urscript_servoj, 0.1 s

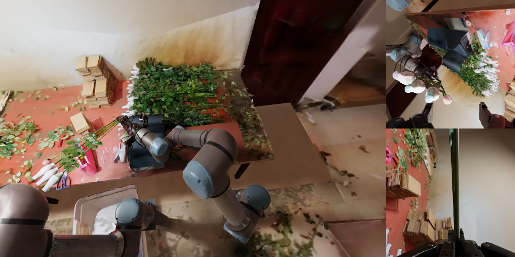R joints 136 -59 102 -219 -88 -261, 436 354 353, 67 73 -9, 17 -4 98, 7. L joints 175 -66 72 -25 -139 128, 107 728 383, 70 -68 -21, 46 66 -60, 66. Camera -127 -3 1103, 52 -3 -85, -10 -100 -2
servoj([2.3816, -1.0294, 1.7869, -3.8156, -1.5444, -4.5498]) # right
rq_move(235) # right
servoj([3.0521, -1.1590, 1.2507, -0.4394, -2.4287, 2.2302]) # left
rq_move(63) # left

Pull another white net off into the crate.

rq_move(254) # right
rq_move(64) # left
